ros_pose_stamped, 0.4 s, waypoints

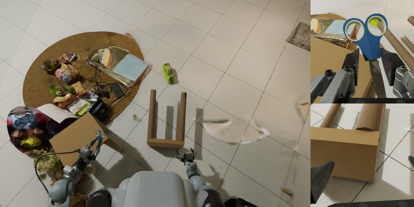R 292 -204 221, 80 12 -59, 14 -99 -2, 101. L 287 344 515, 87 -32 -37, -35 -94 -2, 30. Camera 100 0 1458, 41 1 -91, 1 -100 -1
right_pose: {position: {x: 0.2918, y: -0.2037, z: 0.2214}, orientation: {x: -0.889, y: -0.059, z: -0.452, w: 0.039}}
right_gripper: {position: 0.1014}
left_pose: {position: {x: 0.2871, y: 0.3441, z: 0.5152}, orientation: {x: 0.812, y: -0.152, z: 0.556, w: 0.093}}
left_gripper: {position: 0.0296}

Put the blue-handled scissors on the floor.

left_pose: {position: {x: 0.3036, y: 0.2392, z: 0.4194}, orientation: {x: 0.809, y: -0.204, z: 0.535, w: 0.134}}
left_gripper: {position: 0.0000}
